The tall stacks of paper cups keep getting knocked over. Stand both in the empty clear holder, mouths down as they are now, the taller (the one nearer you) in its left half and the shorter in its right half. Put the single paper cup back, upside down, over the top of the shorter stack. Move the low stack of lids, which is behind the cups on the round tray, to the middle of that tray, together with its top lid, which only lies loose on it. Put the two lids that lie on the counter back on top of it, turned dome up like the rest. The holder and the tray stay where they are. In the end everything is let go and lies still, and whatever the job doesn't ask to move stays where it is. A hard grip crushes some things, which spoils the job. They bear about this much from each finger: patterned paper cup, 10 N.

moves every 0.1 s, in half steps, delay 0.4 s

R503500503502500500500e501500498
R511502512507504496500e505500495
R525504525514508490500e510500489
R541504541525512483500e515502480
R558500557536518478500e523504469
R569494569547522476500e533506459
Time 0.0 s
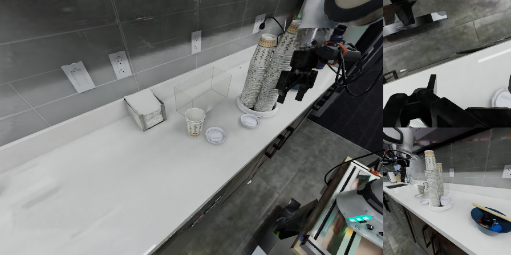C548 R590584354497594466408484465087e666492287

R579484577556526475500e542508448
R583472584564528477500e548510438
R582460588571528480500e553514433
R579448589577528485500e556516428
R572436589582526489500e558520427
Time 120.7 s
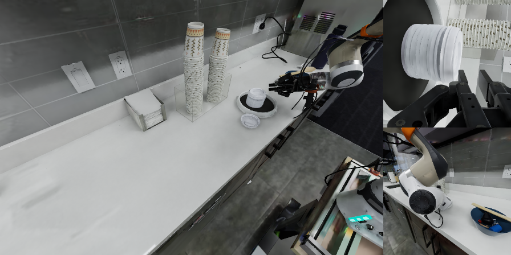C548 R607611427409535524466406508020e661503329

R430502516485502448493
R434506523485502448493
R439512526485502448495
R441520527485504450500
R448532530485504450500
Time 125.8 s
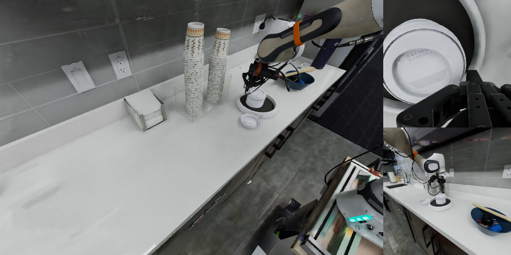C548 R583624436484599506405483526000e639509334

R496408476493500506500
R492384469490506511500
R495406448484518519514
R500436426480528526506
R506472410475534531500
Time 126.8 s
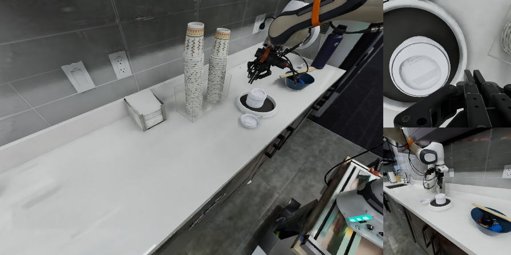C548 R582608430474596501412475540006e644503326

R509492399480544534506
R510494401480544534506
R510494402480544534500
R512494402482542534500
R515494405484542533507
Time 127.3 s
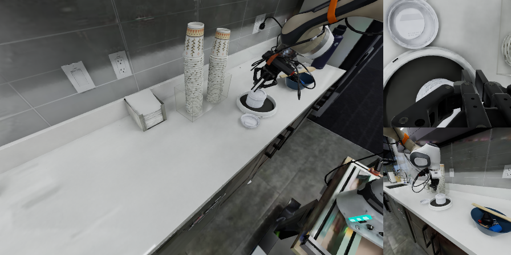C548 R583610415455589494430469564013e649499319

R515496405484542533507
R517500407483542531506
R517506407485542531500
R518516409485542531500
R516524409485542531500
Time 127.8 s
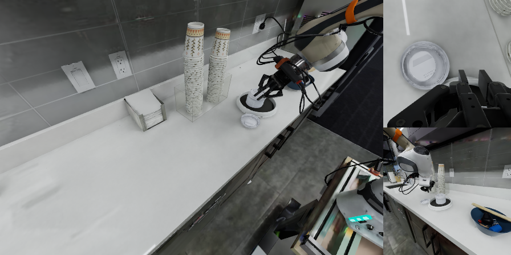C548 R583611400437577496457469585022e654495310

R517538419488536524500
R516544432490528519500
R513542447493522514500
R509536461497518513500
R505528472499514511500
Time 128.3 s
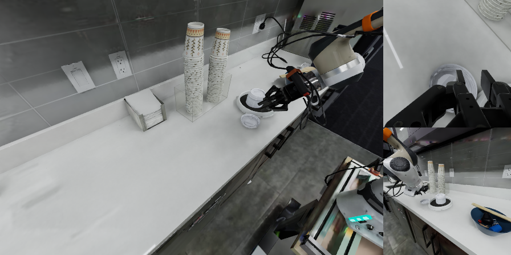C548 R584615386423563505486476596026e658493302

R502526477500510508500
R501524481500508508500
R500522484500508508500
R500520485500506508500
R500520485500506508500
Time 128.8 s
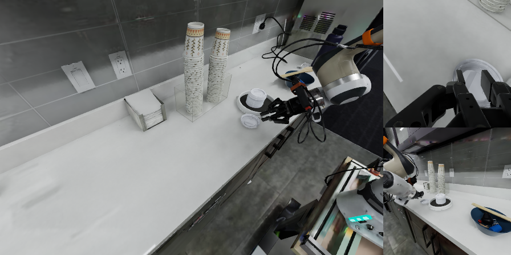C548 R586623378420558511500481598026e658493302

R503520487502506508500
R503516489501506506500
R504510491501504506500
R503504495503504505500
R503500495503504505500
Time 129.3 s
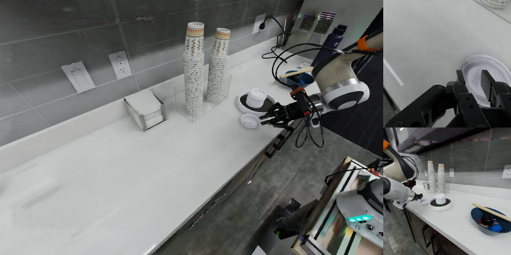C548 R586627376419557513504483599026e656494304

R503500497503504505500
R503500497503504505500
R505500497
R505500497
hold
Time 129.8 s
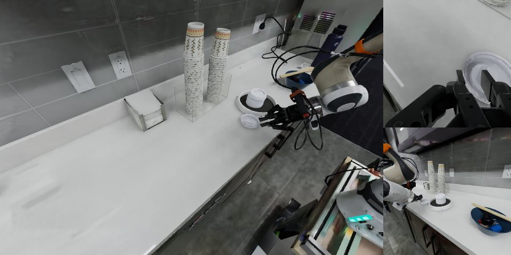C548 R586628376418556513505484599026e656494306

hold
hold
hold
hold
hold
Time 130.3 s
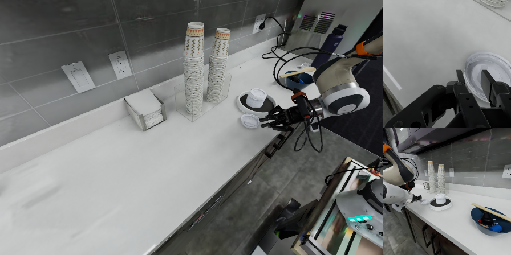C548 R586629375417554515507483598026e656494306

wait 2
R484510502
R470524504
R458534507
R454544508
R455546509
R461542510
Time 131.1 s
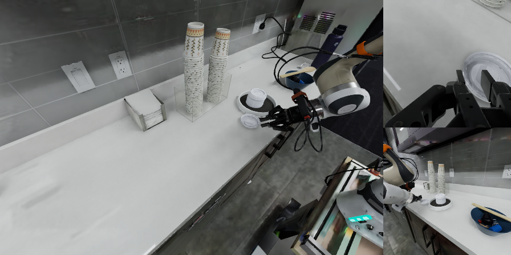C548 R586629375417554516507483598026e656494307

R467538508
R471534507
R473530507
R473528507
R470528505
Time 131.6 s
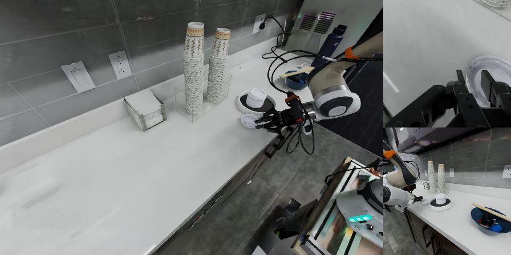C548 R581633376417553516508482598026e652496311

R472528505
R476524502
R480520503
R484516502
R486514502
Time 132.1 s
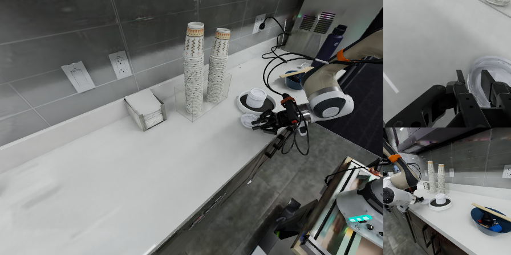C548 R578635377417553516508482598026e649497315

R488514501
R487514499
R489512499
R492510500
R496508501
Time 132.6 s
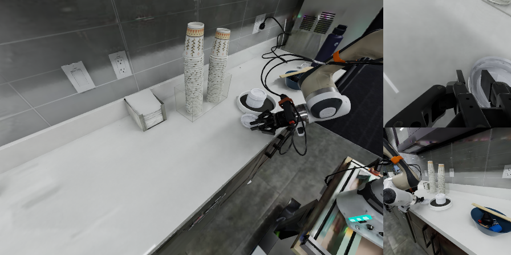C548 R577637377417553516508482598026e648498317

R500504502
R505500503
R504498501
R504498501
R504498501
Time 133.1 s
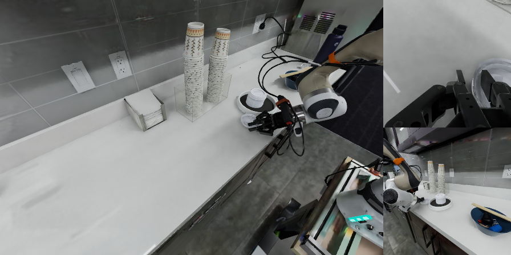C548 R575638377417554515507483598026e646499318

R504498501
R504498501
R504498499
R504498499
R504498499
R504498499500500500473
R501498498500500500473
R501498498500500500477
R503500495500500500487
R503502495500500500493
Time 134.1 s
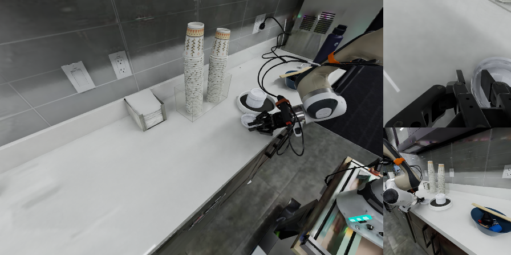C548 R575639377417554515507483598024e646499318

R502504493498500500493
R502504493498500500494
R502504493
R503504495
R501504496
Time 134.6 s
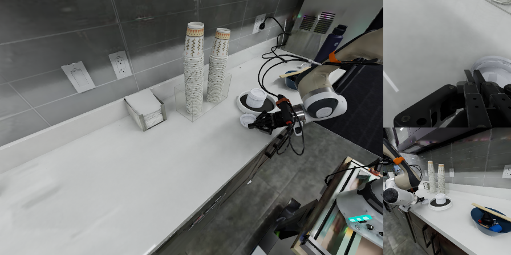C548 R575638378417554516507482598006e647499317

R501504496
R501482496
R500462494
R505426497
R509390502502498500494
R532370521506498500494
R556364535510498499495
R577382544511500501495
R587404548511502501495
R581424541509502502495
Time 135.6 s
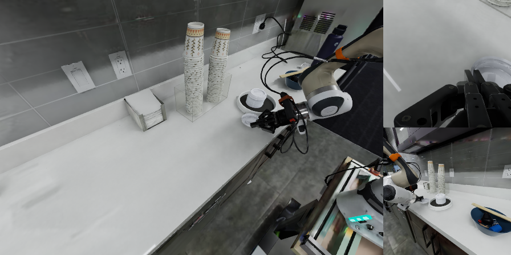C548 R577632377418555515507483598005e650496312

R576444540507500502495
R574454541505498505495
R570460540505496505495
R566466539503496505495
R557470537503496505495
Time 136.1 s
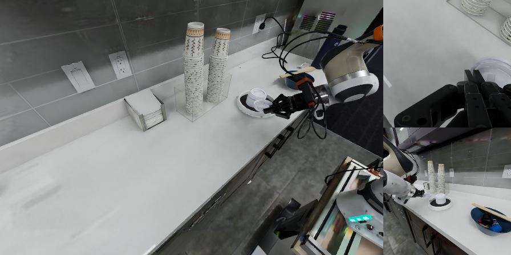C548 R591617384419555520508477597005e661493299

R546472536503496505495
R538472534503496505495
R531474531503494505495
R519476526503494503495
R515480525501494504495
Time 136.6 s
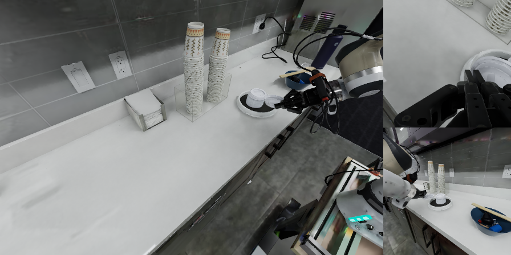C548 R604615390419555522508474596005e664492297

R512482524501494504495
R515482525501494504495
R517484527501494504495
R520484528501494504495
R517486527501494504495
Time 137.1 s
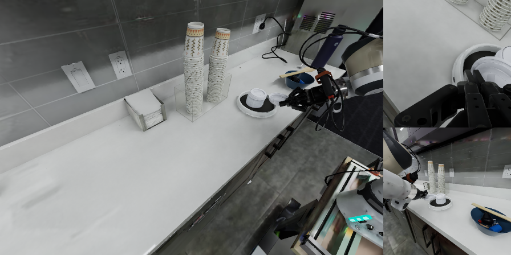C548 R610614392419554522508473596005e665492297

R512488524
R505488521
R503488518500494502495
R501488518502494501495
R501486518502494501495
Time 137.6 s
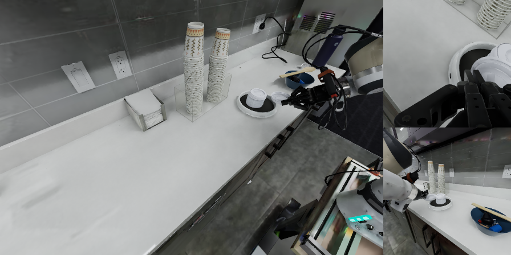C548 R612613394419554522509473596004e666492297

R502488516
R503494512
R501498506
hold
hold
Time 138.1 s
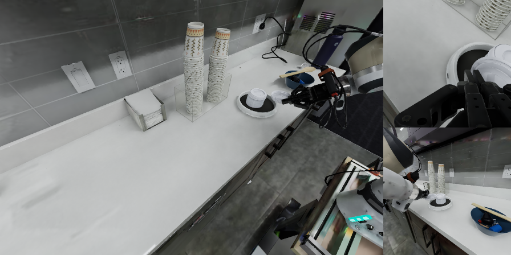C548 R613612395418553522507472596004e665493298

hold
hold
R497498497
hold
hold
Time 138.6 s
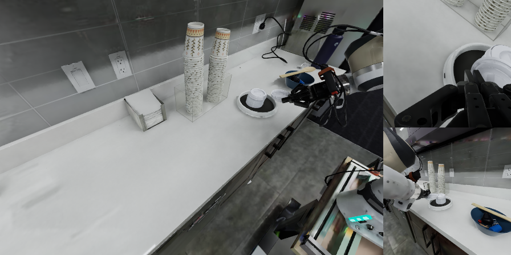C548 R613612397418553521506472596004e665493300

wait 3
R486498512
R474500527
R455502551502500501495
R442508571
R449514567504502501495
R445522574
R444524580504504499495
R456520569504504499495
R466528560505504497495
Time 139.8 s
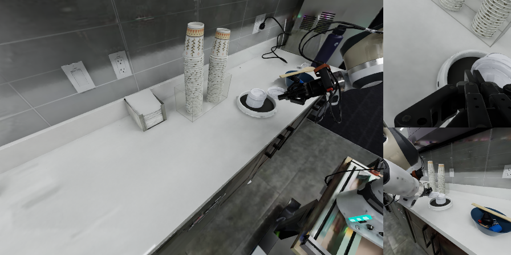C548 R608610401417552520505471596004e664493303

R474536552505506497495
R484542541505506497495
R491544531505506497495
R496538524505504497495
R499528521505504497495
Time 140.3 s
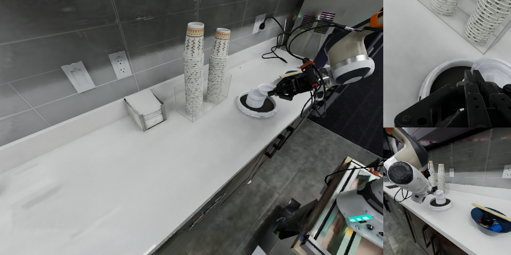C548 R600611410416551520505471596004e659495312

R499518519505504497495
R499512519507504496495
R498510517507504496514
R498510515507504496509
R499512513505504497509
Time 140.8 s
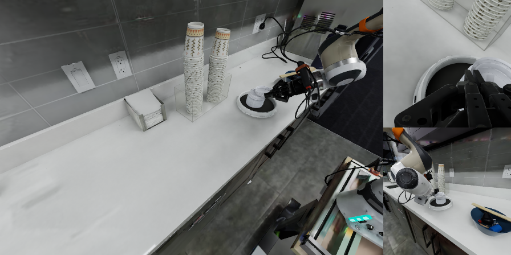C548 R598615412416551520506472596004e657497317

R498512509
R500508506
R501504504
hold
hold
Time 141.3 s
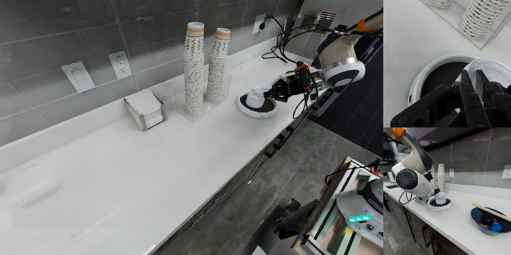C548 R598616413417551522507469595013e656497317

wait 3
R505480497
R509462496
R532456490497500513506
R555452480493502522506
R583462469489502536512
R599470458487502545508
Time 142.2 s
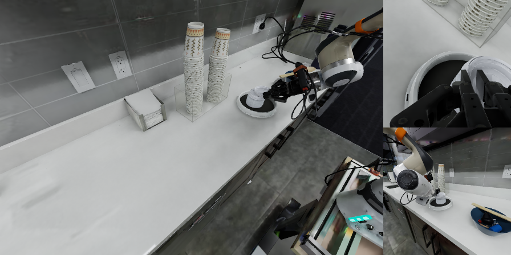C548 R598617414418552523507468595014e656498318

R576480458489500536506
R568492466490498535506
R557500473490496540507
R540516494487496538505
R528530512488496532500
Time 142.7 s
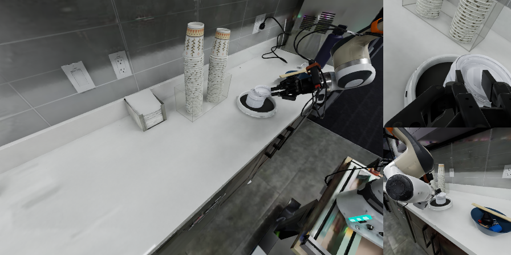C548 R608611414412539526516473595028e660497318

R513534526490496525500
R500530533491496523500
R497522530495496520500
R498514525494496518500
R501508520496498516500
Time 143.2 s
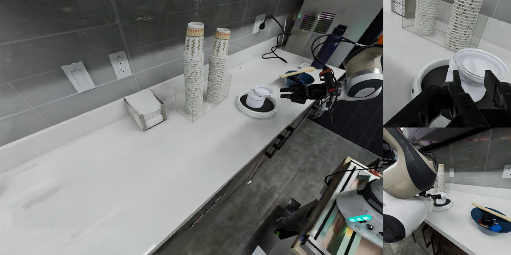C548 R617612413406523526523482596034e662501326

R501504518496498516500
R500500516495498514500
R500500515495498514500
R499498513495498514500
R500496508449504525500
